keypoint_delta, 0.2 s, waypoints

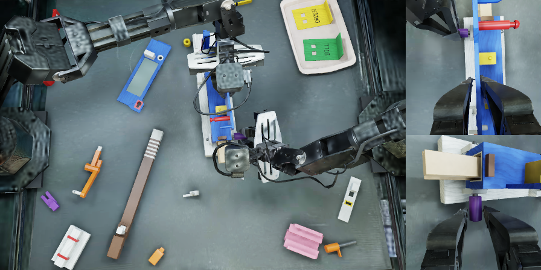R 89 836 207, -47 78 41, -10 -50 86, 15. L 46 772 289, 7 88 -47, -99 1 -12, 5. Camera 874, -1 97 24, 100 1 0

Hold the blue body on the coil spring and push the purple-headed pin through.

R497498504499496505502513480 L501498500505501499496500498
